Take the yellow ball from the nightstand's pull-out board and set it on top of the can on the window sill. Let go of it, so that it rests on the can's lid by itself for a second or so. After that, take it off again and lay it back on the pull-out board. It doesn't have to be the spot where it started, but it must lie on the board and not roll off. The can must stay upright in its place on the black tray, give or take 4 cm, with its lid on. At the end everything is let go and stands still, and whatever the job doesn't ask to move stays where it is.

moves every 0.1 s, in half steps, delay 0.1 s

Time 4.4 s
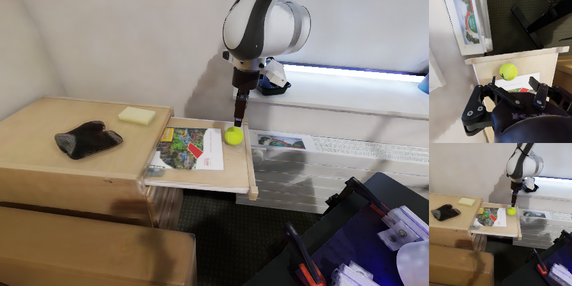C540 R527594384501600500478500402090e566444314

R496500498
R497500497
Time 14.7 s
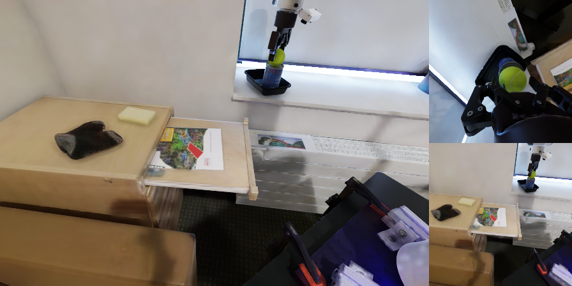C540 R568566456500600500439500421090e581470339

R496498493
R499498493
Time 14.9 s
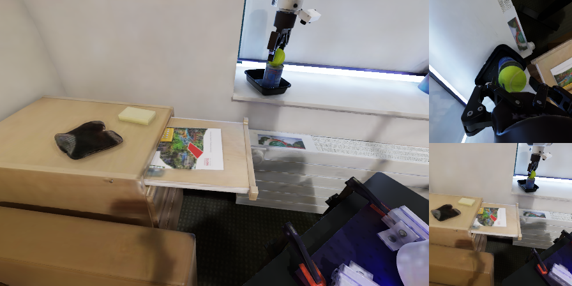C540 R568566456499600500439499421090e580470339

R502494493
R503494495
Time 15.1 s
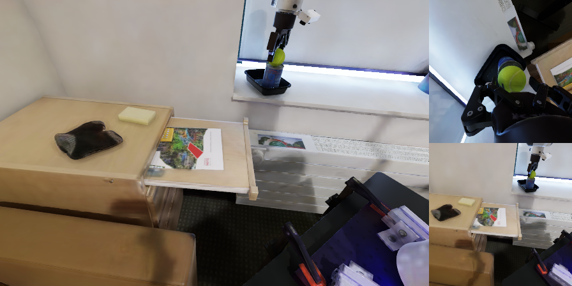C540 R567567455499600500439499421090e580469339

R503494495
R503494495
R503494495
R503494495
R503494495
R502494496
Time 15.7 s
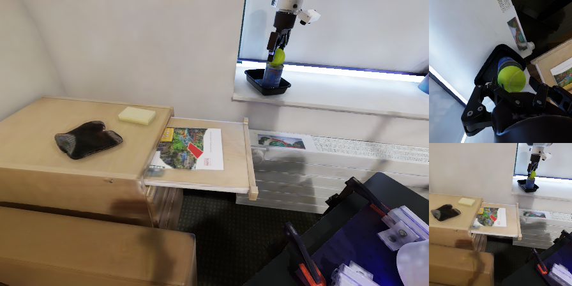C540 R568566455499600500439500421090e580469339

R500496497
hold
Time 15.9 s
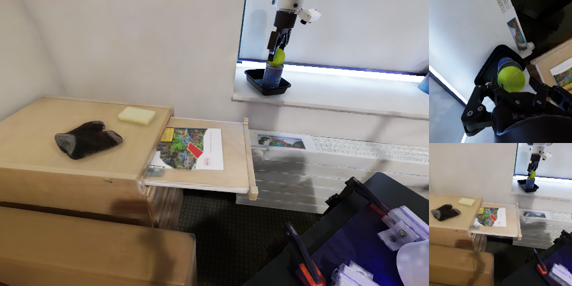C540 R568566455500600500439500421090e580469339

hold
hold
